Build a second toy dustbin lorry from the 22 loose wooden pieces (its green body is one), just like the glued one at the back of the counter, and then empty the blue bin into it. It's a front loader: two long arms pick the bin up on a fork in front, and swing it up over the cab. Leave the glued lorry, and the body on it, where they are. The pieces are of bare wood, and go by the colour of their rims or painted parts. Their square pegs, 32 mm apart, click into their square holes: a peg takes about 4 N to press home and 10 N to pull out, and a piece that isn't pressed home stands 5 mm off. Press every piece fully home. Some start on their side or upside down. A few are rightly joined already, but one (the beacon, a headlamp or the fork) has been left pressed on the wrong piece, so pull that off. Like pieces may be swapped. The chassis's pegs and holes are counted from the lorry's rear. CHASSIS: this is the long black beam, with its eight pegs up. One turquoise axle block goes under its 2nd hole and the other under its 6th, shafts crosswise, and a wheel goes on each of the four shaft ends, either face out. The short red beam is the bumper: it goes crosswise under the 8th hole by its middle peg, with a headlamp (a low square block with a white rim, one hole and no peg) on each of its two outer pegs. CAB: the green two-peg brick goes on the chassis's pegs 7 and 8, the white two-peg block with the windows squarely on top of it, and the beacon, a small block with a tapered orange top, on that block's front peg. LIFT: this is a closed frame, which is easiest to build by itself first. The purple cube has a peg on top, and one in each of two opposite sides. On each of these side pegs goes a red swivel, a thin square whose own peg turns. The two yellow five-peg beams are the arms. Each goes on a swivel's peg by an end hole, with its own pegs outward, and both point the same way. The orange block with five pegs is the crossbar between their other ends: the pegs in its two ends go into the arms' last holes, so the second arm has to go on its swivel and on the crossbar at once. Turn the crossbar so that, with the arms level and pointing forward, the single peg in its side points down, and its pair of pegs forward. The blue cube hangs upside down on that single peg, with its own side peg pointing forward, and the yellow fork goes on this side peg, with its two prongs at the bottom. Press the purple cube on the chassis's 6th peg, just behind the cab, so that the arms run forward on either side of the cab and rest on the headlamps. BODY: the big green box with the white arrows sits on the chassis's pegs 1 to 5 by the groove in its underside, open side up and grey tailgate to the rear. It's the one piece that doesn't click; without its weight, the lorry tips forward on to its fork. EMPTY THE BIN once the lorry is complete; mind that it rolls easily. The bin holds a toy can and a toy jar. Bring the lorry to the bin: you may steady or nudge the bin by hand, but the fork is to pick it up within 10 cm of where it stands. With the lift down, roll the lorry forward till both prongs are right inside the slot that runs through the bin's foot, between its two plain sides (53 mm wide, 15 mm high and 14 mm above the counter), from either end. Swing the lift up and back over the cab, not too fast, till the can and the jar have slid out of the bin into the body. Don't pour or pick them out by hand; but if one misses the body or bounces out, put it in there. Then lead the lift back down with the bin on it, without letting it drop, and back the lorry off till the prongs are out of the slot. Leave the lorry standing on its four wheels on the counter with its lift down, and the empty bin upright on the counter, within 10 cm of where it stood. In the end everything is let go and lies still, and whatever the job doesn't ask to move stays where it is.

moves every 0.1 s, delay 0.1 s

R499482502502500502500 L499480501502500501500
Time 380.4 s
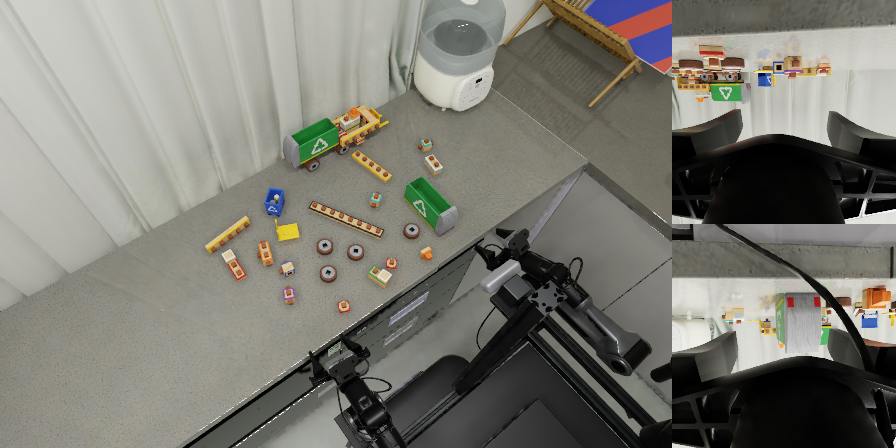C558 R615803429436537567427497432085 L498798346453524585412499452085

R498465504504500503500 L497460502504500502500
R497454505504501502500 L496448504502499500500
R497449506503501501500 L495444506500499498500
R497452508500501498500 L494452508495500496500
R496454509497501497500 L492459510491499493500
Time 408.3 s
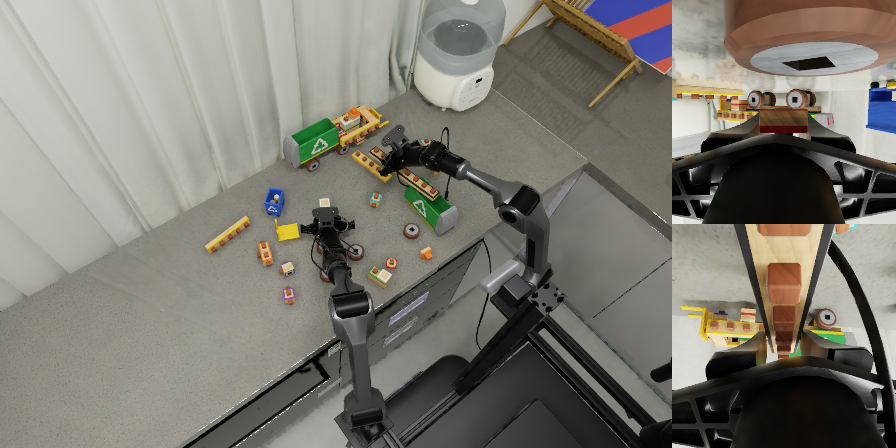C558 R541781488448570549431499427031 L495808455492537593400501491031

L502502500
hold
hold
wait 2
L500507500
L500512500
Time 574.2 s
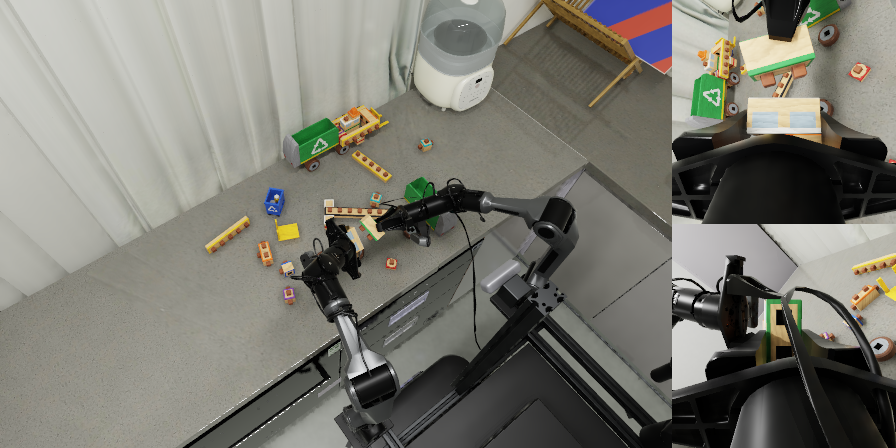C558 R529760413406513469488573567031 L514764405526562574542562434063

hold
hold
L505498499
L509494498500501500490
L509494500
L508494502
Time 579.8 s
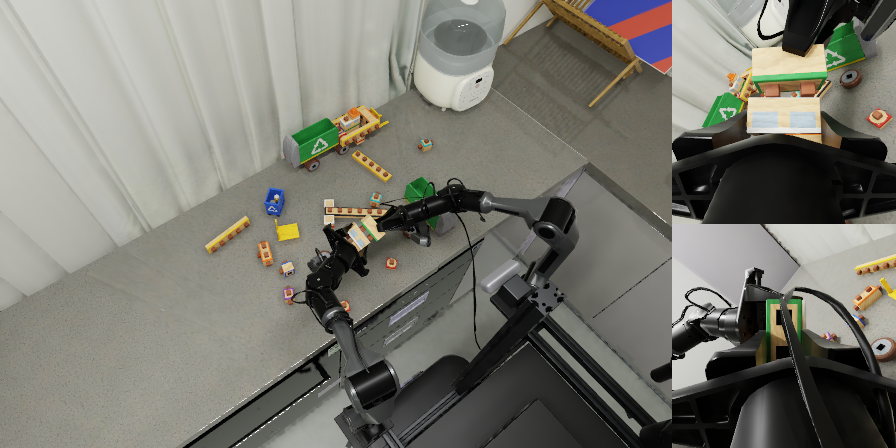C558 R529759413406513468487573567031 L518766410535534587563560451063

R499502502 L514494494501504494490
R499502502 L514494494501505494490
R499501502 L514494494501505495490
L514494493501505495490
L513494494501505495490
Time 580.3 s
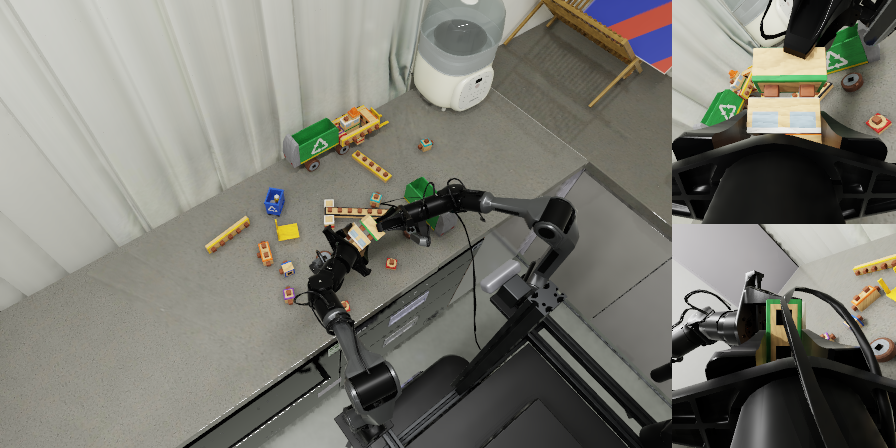C558 R529760413406513469488573568031 L518766410534534588565559452063

L513495495501505496490
L512495496501505497490
L511496496501504498490
L510496497501504499490
L506497498
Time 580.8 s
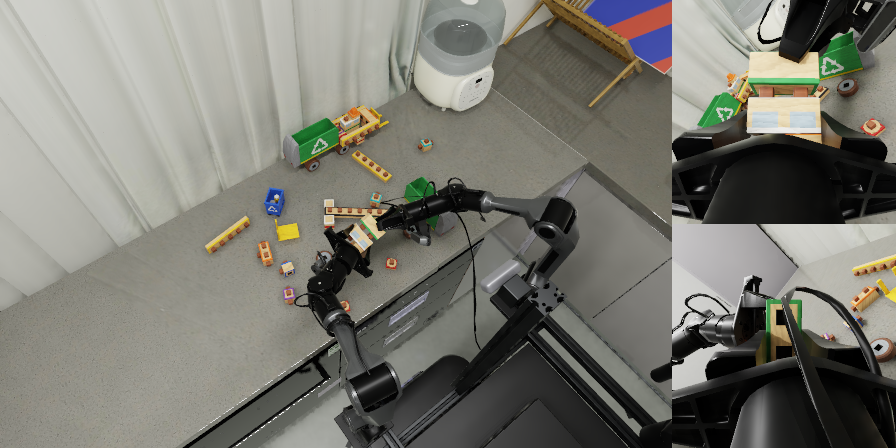C558 R529759413406513469488573567031 L520765409537532587566557451063

L506497499
L506497499
L506497499
L506498499
L505498499
L505498499
L505498499
L505498499
L505498499
L505498499
L505498499
L505498499
L505498499
L502500497
L499501495
R500502501 L500501496
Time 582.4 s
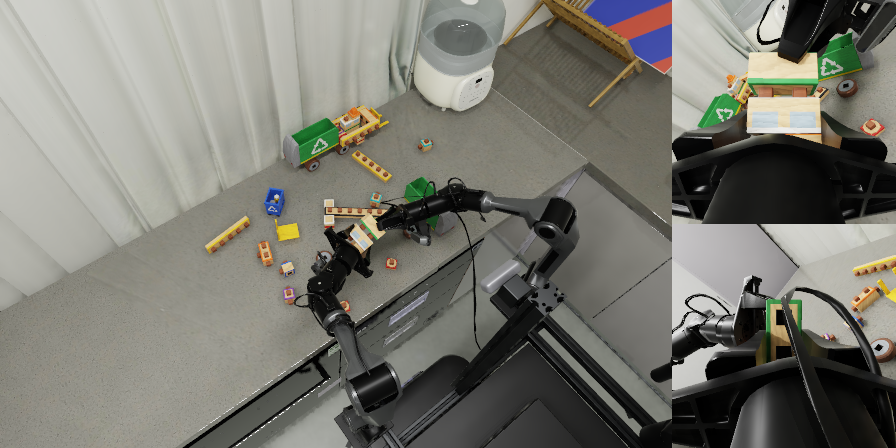C558 R529759414406513470488573567031 L521765408539532587565558450063

R500502499 L496503497
R500503499 L491504497
R500503499 L490505497
R500502499 L488506497
R500502499 L485507497500497502490
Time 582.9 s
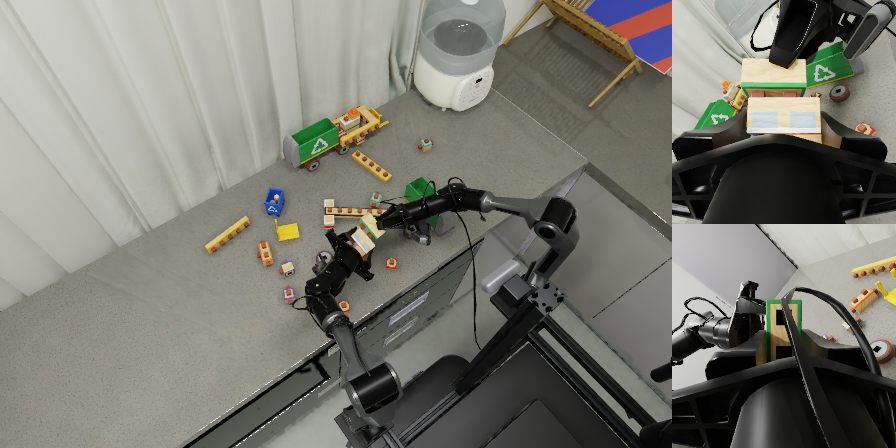C558 R529759414405513470488573568031 L522765406542531585564557448063

R500502499 L484508498500496502490
L484508500499496502490
L484507502499495502490
L485507503499495502490
L485507503499495502490
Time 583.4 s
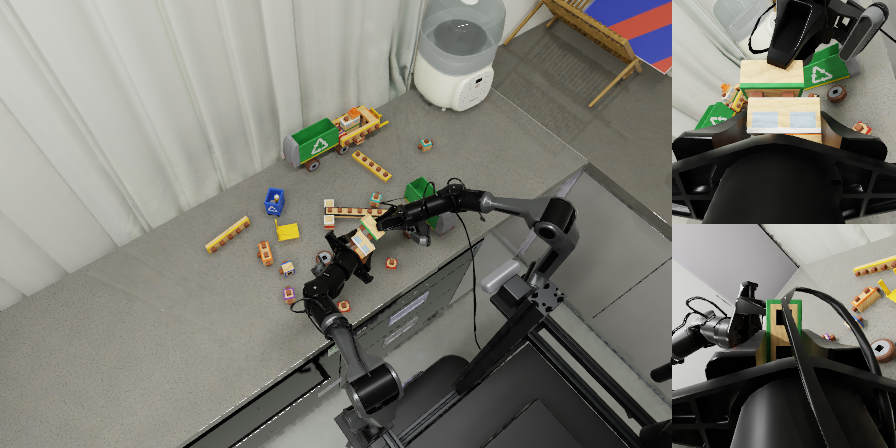C558 R529759413406513469488573568031 L521765405543530585563557448063

L485507503499495502490
L486507503499495501490
R501498500 L488507503498495501490
R501496499 L490506503498496500490
R501496499 L492506503498496500490
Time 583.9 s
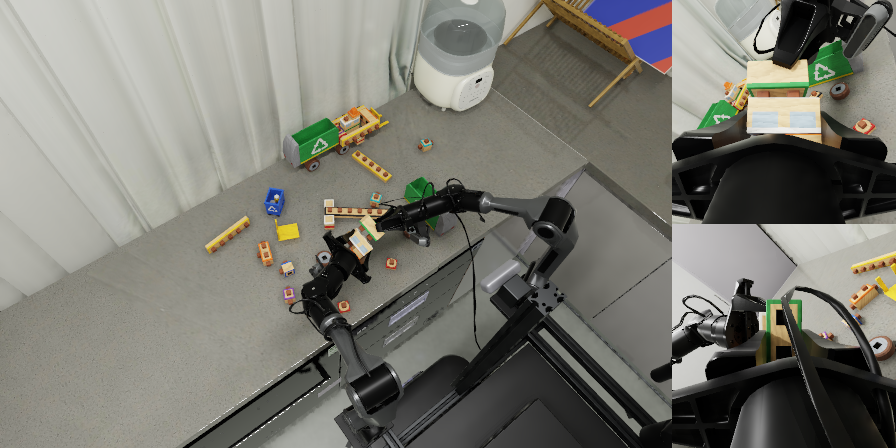C558 R529761413406514469489573567031 L519765405541530586564558449063

R501496499 L494505502498497500490
R501497499 L497504501
R501497499 L499503501
R501497499 L500502500
R501497499
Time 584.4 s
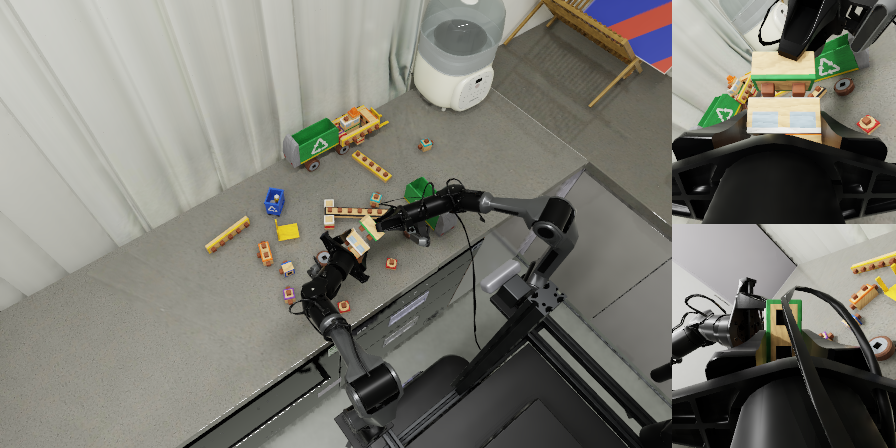C558 R529761413406514469489573567031 L518766405539531587565557450063

R501497499
R501498499
hold
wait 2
R512494505503505503490
R523489511507511506490
